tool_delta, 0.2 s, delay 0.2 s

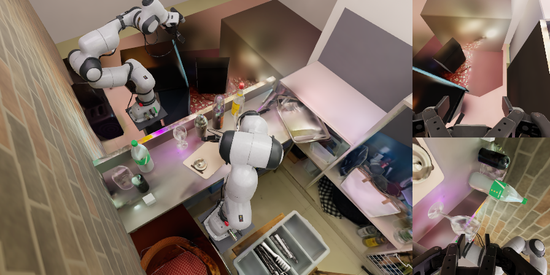R -11 1154 684, -96 26 13, -29 -88 -37, 38. L -163 952 1317, 39 87 31, 59 2 -81, 90. Camera 1368, 0 86 52, 100 0 0

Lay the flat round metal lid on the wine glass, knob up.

R532482511523532469501
